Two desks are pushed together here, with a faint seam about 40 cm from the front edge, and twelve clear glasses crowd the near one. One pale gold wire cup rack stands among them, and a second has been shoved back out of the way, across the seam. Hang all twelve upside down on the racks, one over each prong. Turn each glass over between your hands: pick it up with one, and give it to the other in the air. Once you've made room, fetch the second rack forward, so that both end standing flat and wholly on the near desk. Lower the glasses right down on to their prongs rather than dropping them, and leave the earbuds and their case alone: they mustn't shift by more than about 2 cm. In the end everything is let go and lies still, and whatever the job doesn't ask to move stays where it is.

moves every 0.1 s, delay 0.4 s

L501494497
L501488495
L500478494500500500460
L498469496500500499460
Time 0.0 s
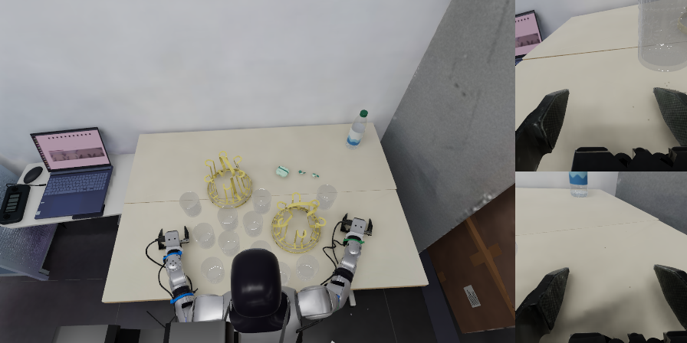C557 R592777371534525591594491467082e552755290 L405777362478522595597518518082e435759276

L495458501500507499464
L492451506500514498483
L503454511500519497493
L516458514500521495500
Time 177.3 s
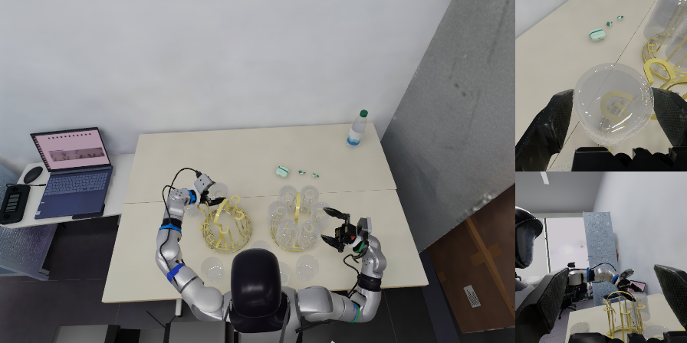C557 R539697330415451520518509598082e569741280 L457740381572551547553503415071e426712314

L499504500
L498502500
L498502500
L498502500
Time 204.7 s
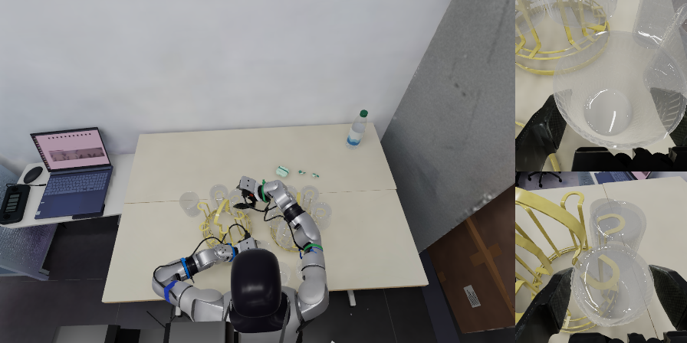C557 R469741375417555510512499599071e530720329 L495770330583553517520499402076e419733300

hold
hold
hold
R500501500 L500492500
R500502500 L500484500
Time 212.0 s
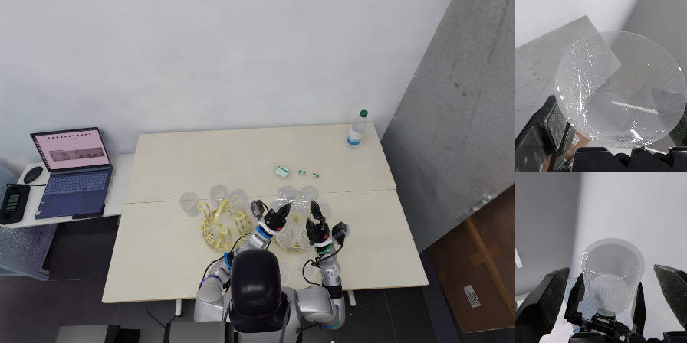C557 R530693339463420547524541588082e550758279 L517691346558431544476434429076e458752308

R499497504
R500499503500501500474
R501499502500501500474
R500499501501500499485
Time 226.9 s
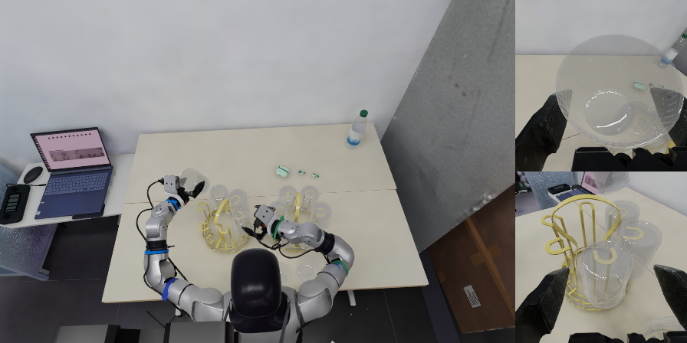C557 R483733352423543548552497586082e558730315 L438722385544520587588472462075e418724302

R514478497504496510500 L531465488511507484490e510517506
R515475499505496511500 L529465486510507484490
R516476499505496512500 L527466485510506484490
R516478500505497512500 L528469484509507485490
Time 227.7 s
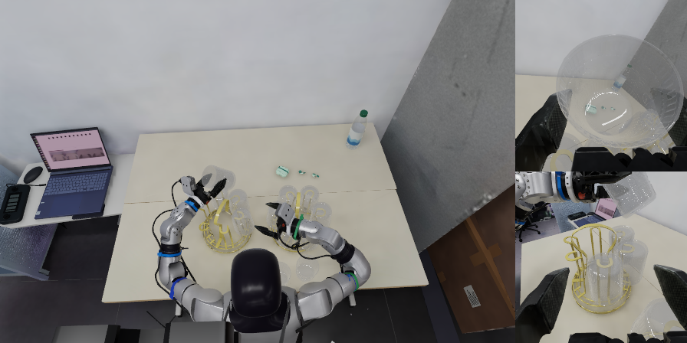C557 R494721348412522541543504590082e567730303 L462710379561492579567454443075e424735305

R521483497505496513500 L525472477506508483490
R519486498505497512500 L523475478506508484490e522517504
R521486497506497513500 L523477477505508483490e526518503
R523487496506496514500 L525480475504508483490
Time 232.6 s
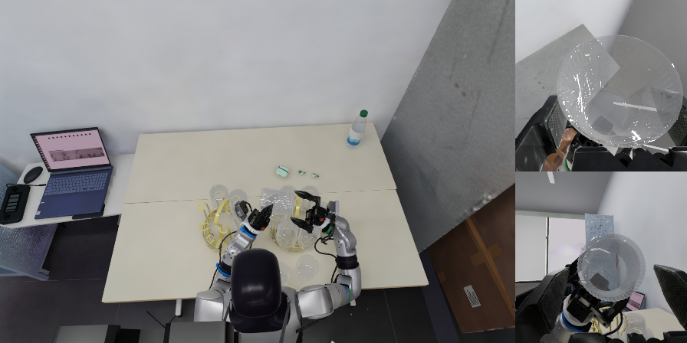C557 R517694343416448515518500598082e562744297 L504695348556429543479438424075e460758299

R498498500500500501474
R499498500501500501474
R499498499501499501485
R500498499501499500485
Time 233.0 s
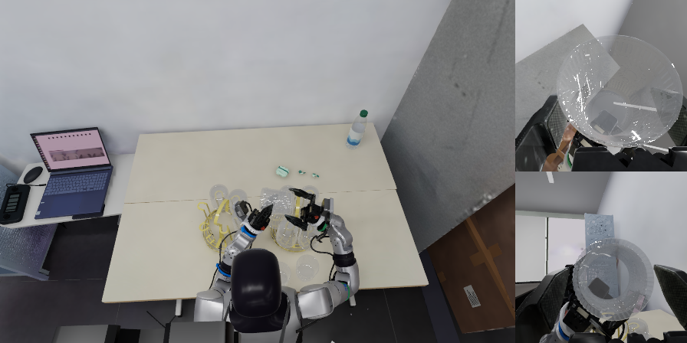C557 R514693344416448515517501598082e561744299 L504695348556429543479438424075e460758299

R500499500501500500485
hold
hold
hold
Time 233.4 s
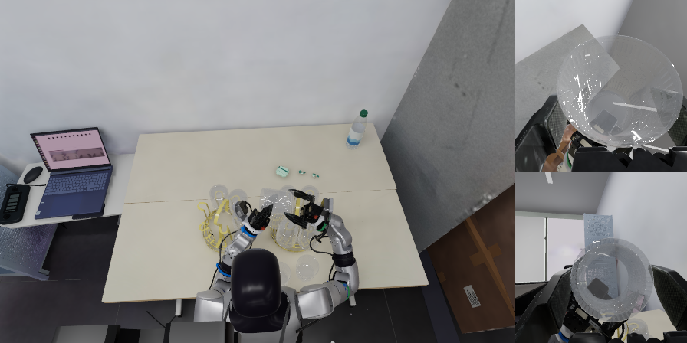C557 R514693344416448516518501598071e561744299 L504695348555429543479438424075e460758299

hold
L500500499500501500514
L500500500499501501507
L500500500499500500506
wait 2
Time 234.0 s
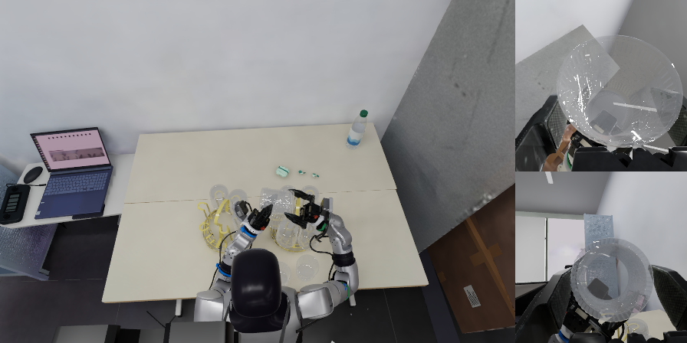C557 R514693344416448515518501598071e561744299 L504695348555428543479438424076e460758299

hold
hold
hold
L497505498
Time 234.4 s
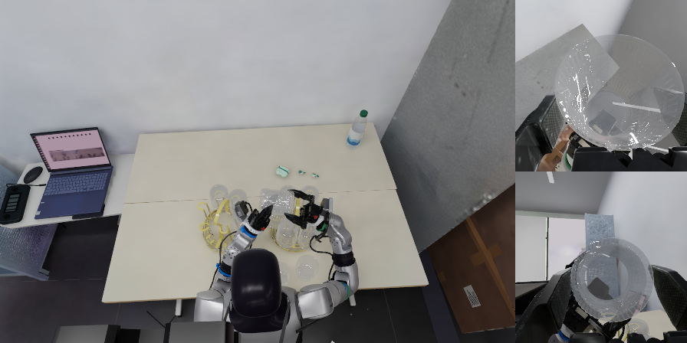C557 R514693344416448515517500598071e561744299 L504695348555429543478438425081e460759298

L494509496
L488515491
L484519487
L485520487
L487517488
R500493501500499497490 L488513489
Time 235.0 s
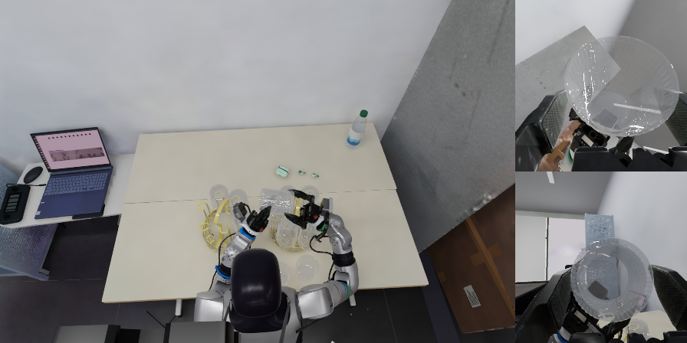C557 R514693344416448515517500598071e561744299 L502698347555429544479437425081e458760295

R499487503501498494490 L488512489
R498483505501497489490 L486502490504501502500
R497483506501497487490 L485493491506500504500
R493486506500496483490 L481485494509499506500
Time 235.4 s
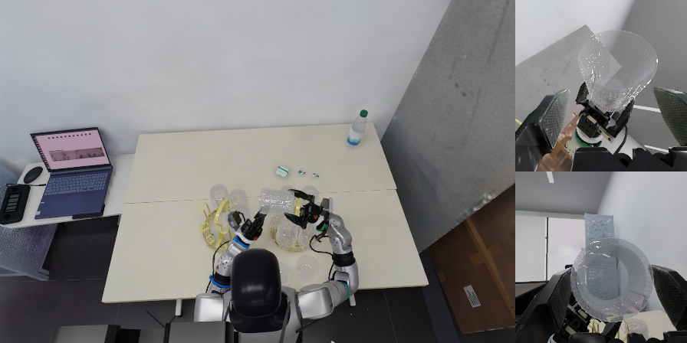C557 R514692344416448514517499598071e562742300 L497705343555430544480437425081e453762289

R490488506499495482490 L478480498510497506500
R487494505498496480490 L471482504510496507500
R485498505498496479490 L467485506509496507500
R481507505497497478490 L461490509509496507500
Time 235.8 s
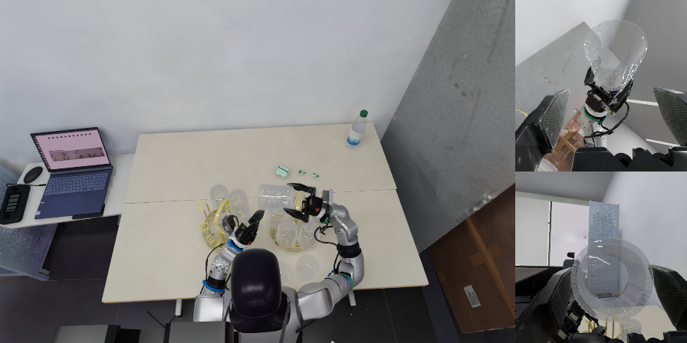C557 R512684345408462509514491599071e564732306 L492705340559430540483440421081e447761287

R479512505497497477490 L457492511508495507500
R486514506496499485490 L469495509505496504500e487492504
R485515505496500485490 L469495508504496503500e490493504
R481516502497499483490 L465496509505496504500
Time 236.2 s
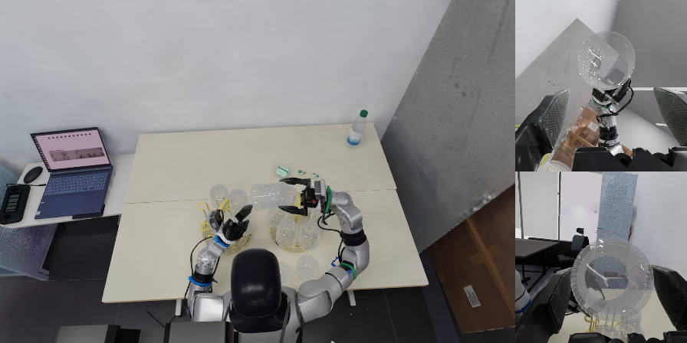C557 R506680344401485501503485599071e564720311 L483700341565433535493449414081e439758290

R473518498498497479490 L457500511505495508500
R472523499497497477490 L454500511504495507500
R471526499497497477490 L454500510503495506500e483484501
R472526499497497477490 L455501510502494506500e486485502
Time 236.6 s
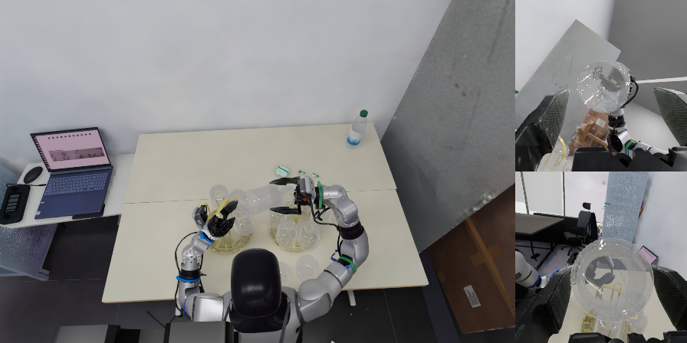C557 R498684343400506497496485599071e561712315 L472700343569436534500454411081e432753291

R472528499497498477490 L454500510500493507500
R472527499497498477490 L454499508499493509500
R473528499498499477490 L457496506497494508500
R472528498498499478490 L459494504497494507500
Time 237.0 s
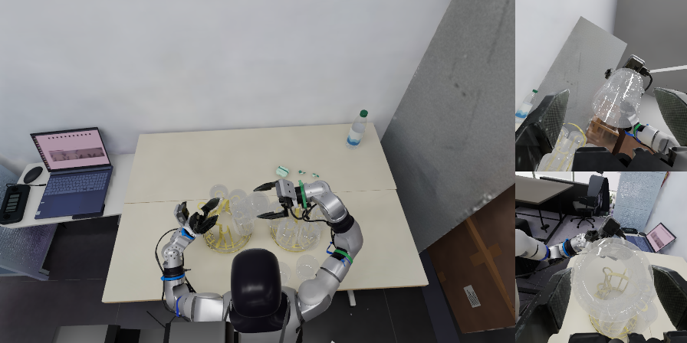C557 R487690340406532490485486598071e555704320 L458701346572441535508457410081e424747291

R474528499498500479490 L462491501497494506500
R476525501499500481490 L467491500497495505500
R486518505499502487490 L476491499498496503500
R489514508500503490490 L482492498499497502500
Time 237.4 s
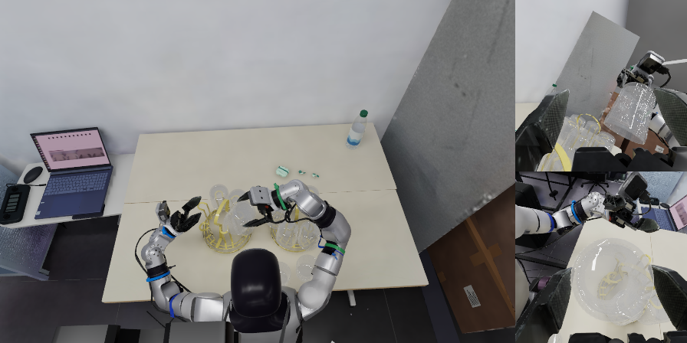C557 R476699336419557484475491596071e545698324 L445702348576451543519454413081e418740290

R489512508500503492490 L485492498499497502500
R487511506500502492490 L485491498500497502500
R490509508501503494490 L487491498500497501500
R494506508501503496490 L490491498
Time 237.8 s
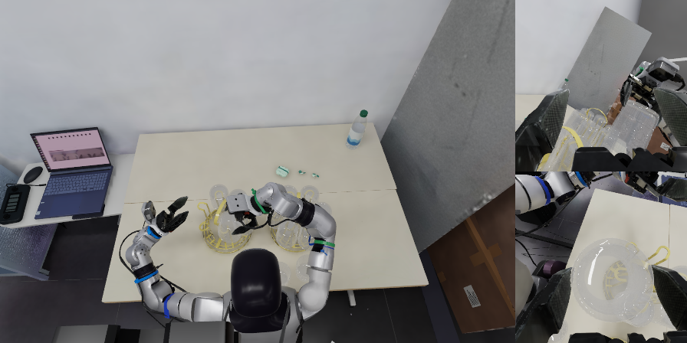C557 R468707335431570482471496596071e535694326 L437701348577458548524450417081e414733288

R498505509501503498490 L491492497501498501500
R500505508 L491491497501498501500
R500505508 L490491497
R500507508 L491492497500497501500
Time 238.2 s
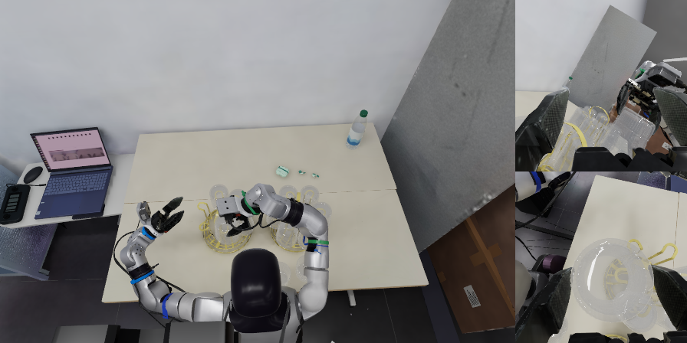C557 R464711334438576482470498595071e530693326 L434700348577461550527449418081e413730288

R499506508 L491492498
R499505508 L492492497
R500502507 L493491497
R500500506 L494492497
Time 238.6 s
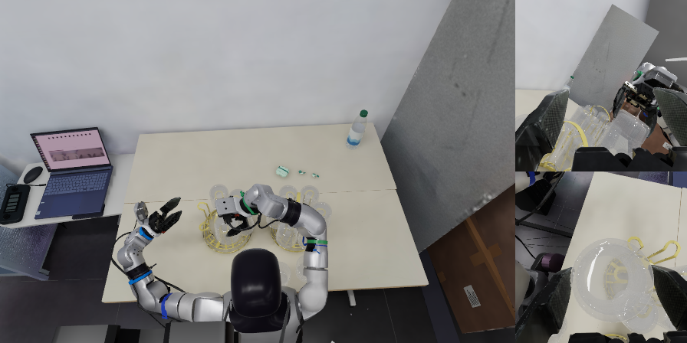C557 R463713335438576482470499595071e529694326 L432700348577462551528448419081e413729288

R500499505 L495493498
R501499505 L495493498
R501499505 L495493498
R501499505 L495493498
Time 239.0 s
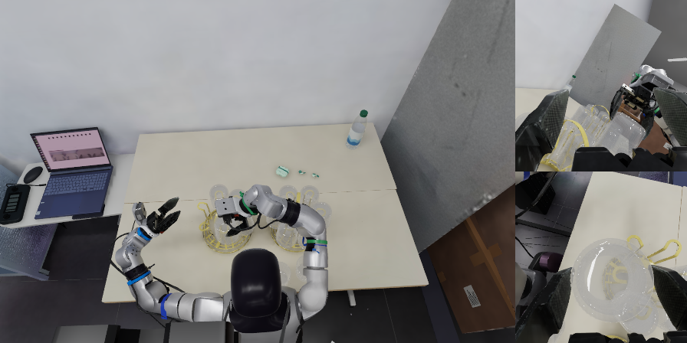C557 R463715336438577482470498595071e529695327 L431700348577463552529447420081e413728287

R501499505 L497493498
R500499503 L498495499
L499497499
hold
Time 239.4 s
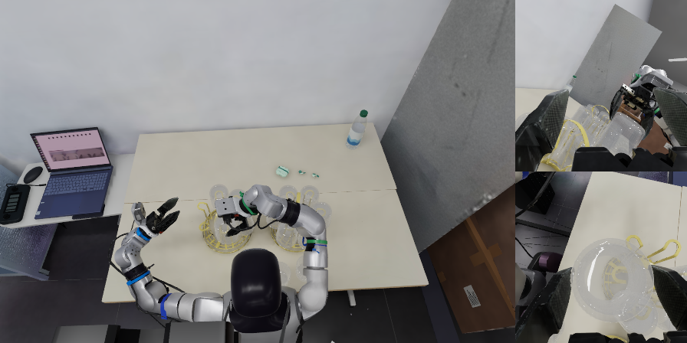C557 R463715336438577482471498596071e529695327 L431699348576463553530448420081e412728287

hold
hold
hold
R500505500501498499490
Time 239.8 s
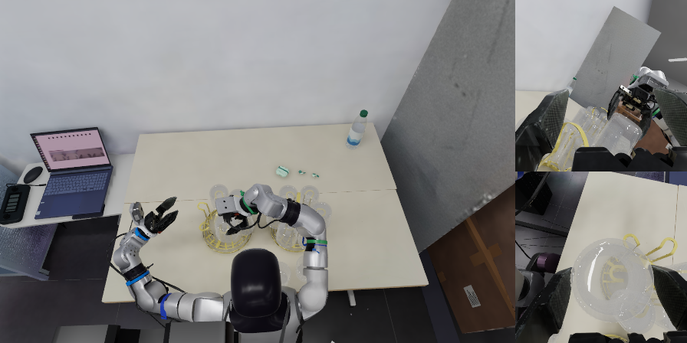C557 R463714337438576484472498596071e529695327 L430698347576462553530449420081e412727287

R499510499503497498490
R499512498503497499490
R499512498503498499490
R499510499
R499508500502499501490
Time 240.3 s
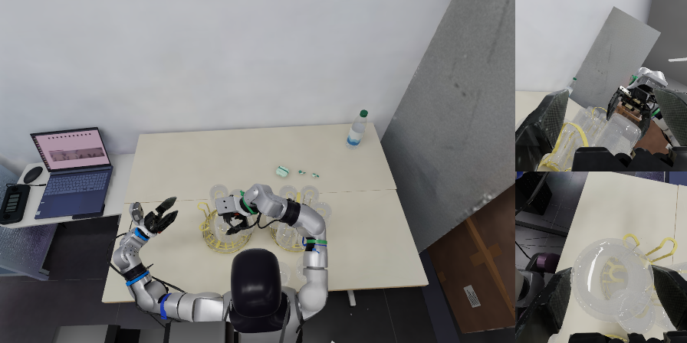C557 R463715338438577484471497596071e529696327 L430698347576462553530449419081e412727287

R499508501
R498507501502499502490
R496507503501499501490
R495508505
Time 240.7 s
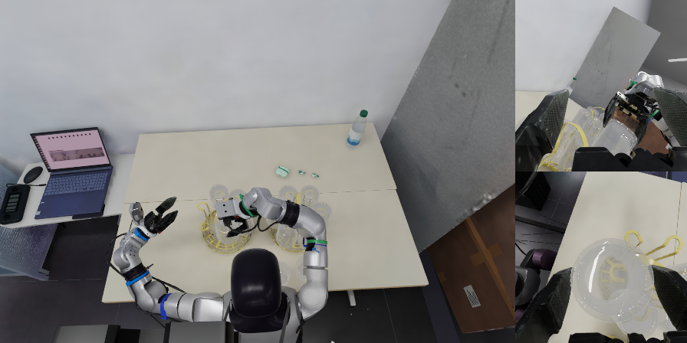C557 R463720337439578485470495595071e530698328 L430698347576462553530449420081e412727287

R496510505500499499490
R498513504
R499514502499500498490
R499515501
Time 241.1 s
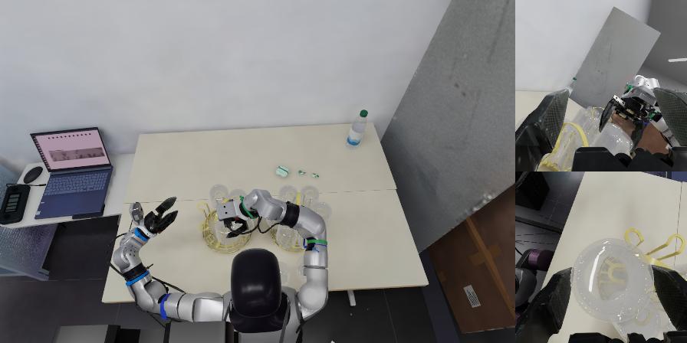C557 R462722338438577485470494595071e530701328 L430698347576462553530449420081e412727287

R499516501499499498490
R499516501
R498516500
R499517501
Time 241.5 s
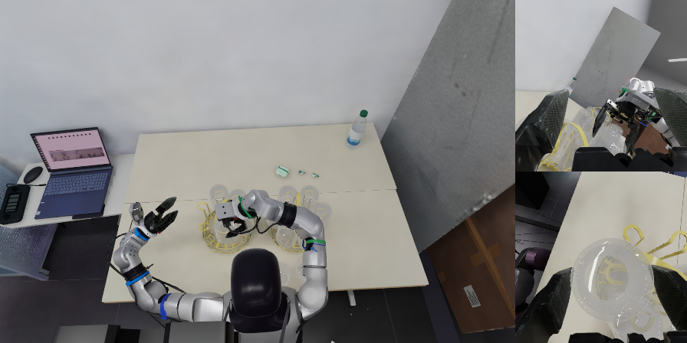C557 R461727339439578484470496595071e529703329 L430698347576462553530449420081e412727287

R498517500500499499490
R498517500
R498515499
R499513499
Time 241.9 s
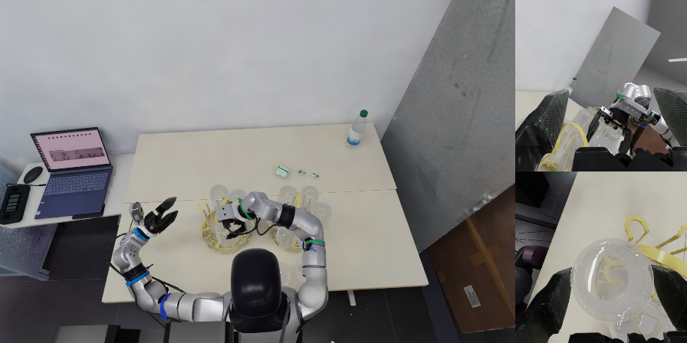C557 R461733341440578483470498595071e529706329 L430698347576462553530449420081e412727287

R498508498500499500490
R498507498
R498507498
R499507498
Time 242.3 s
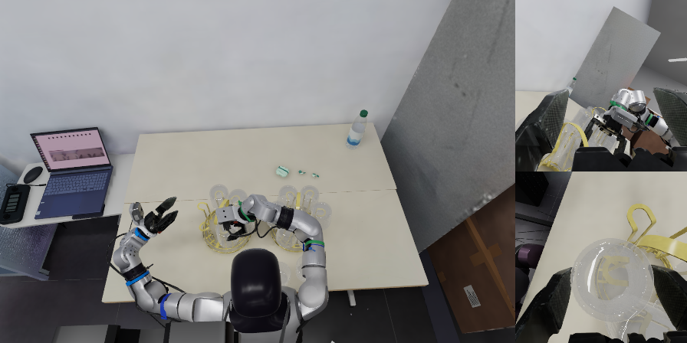C557 R461739341440578483471499596071e529710330 L430698347576462553530449420081e412727287

R499507498
R498506498
R498505498
R498504498
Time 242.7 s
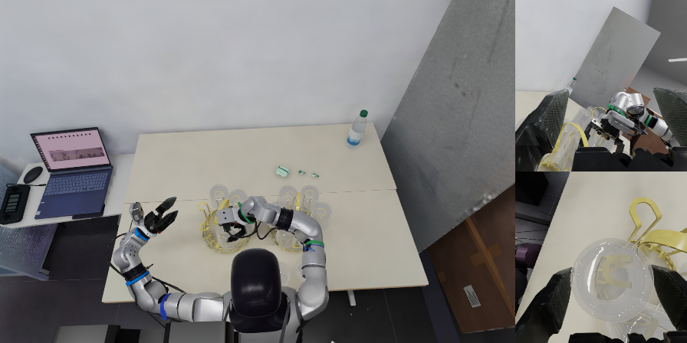C557 R461741341440578483471499596071e529711330 L430698347576462553530449420081e412727287

R499502498
R499500498
R499500498
R499500498
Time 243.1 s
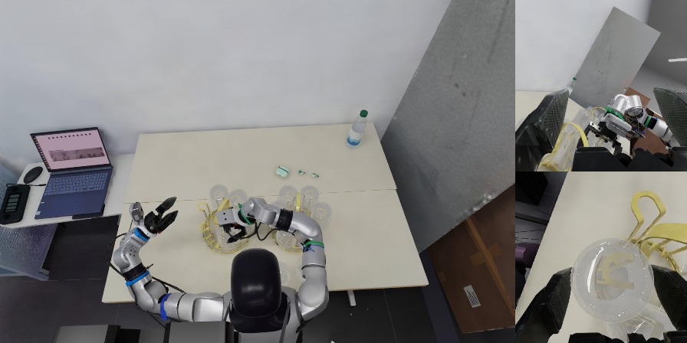C557 R460744341441578483471499596071e529713330 L430698347576462553530449420081e412727287

R499500497
R499500497
R499500498
hold
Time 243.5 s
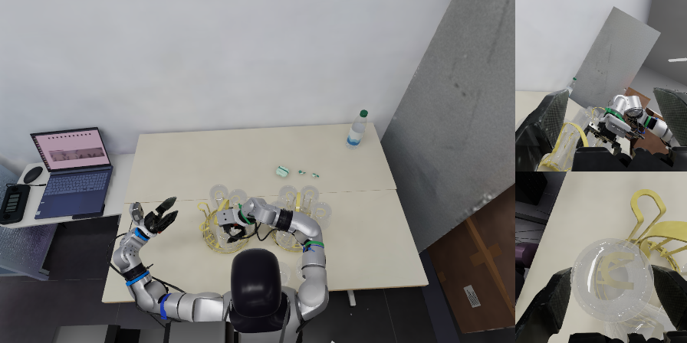C557 R460744341440578483471499596071e529713330 L430698347576462553530449420081e412727287

hold
hold
hold
R500501500
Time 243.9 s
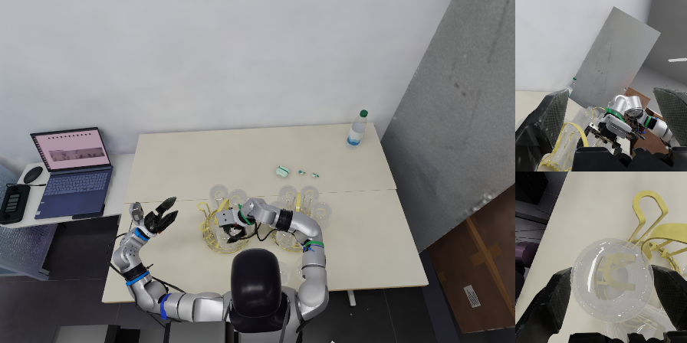C557 R460744341440578482470499595071e529713330 L430698347576462553530449420081e412727287

hold
R500501500500500499514
R500501500500500499512
R501501500500500499509
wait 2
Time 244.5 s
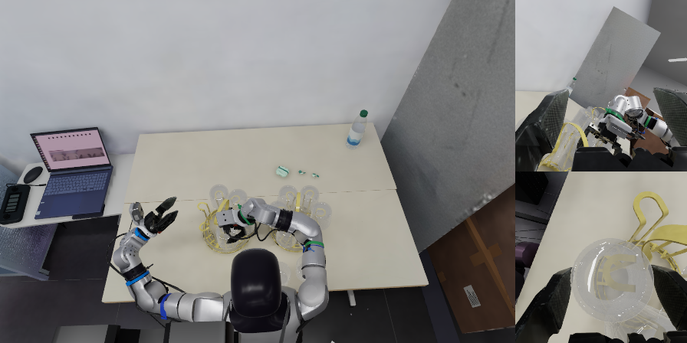C557 R460744341440578482470498595073e529713330 L430698347576462553530449420081e412727287

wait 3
R505493501
R510485502
R513477502
R513473501
R516470499498499502500
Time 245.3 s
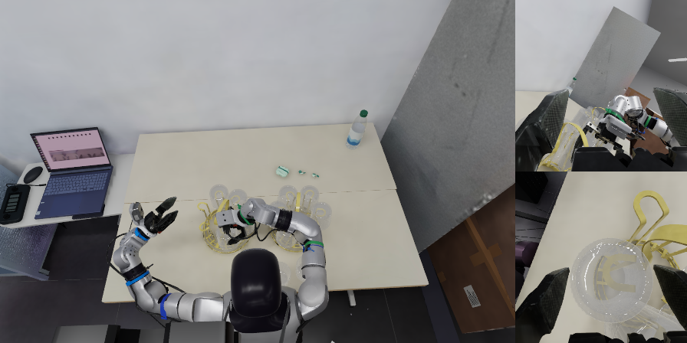C557 R461744341441579483470498595082e529712330 L430698347576462553530449420081e412727287

R520468498498500503500
R524471491499502510500
R527474486501504516500
R518482485501502514500
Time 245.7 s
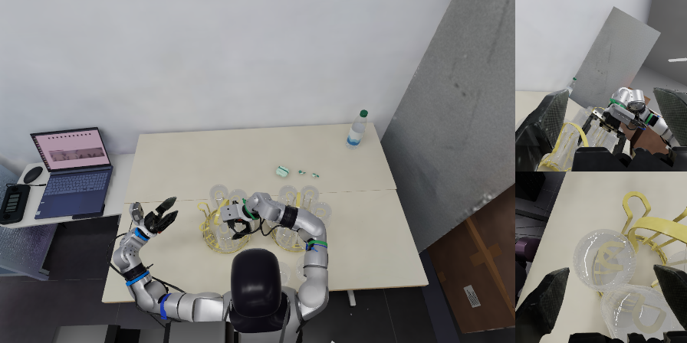C557 R466735344441580484471497596082e534708329 L430698347576462553530449420081e412727287

R517485482502501515500
R523487483502503518500
R522490487502503515500
R518488485504501516500
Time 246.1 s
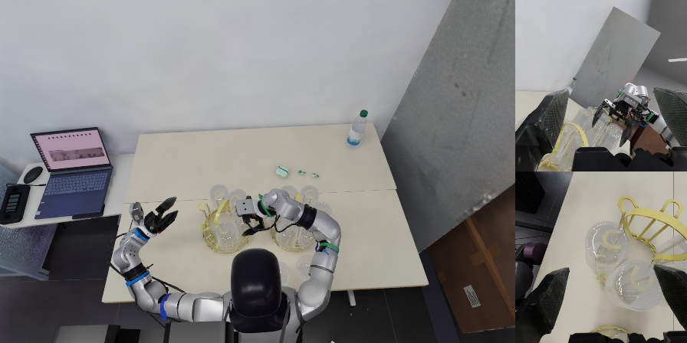C557 R477727342431572488477494597082e546708325 L430698347576462553530449420081e412727287

R522491486504502517500
R530493488504504517500
R527490487505502516500
R525491488505502514500
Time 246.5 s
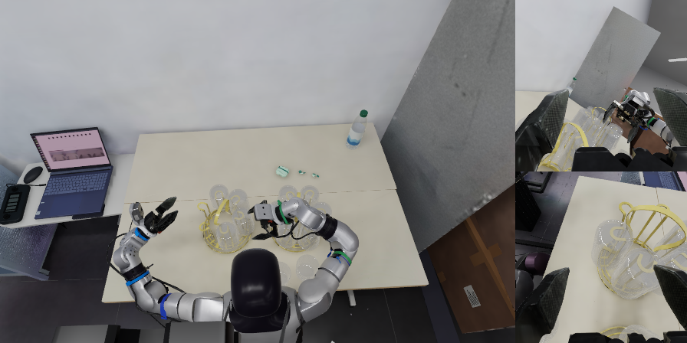C557 R485725338420559492482489598082e559714317 L430698347576462553530449420081e412727287

R525492489505502512500
R523493490505502510500
R523495491503502509500
R523495491503503508500
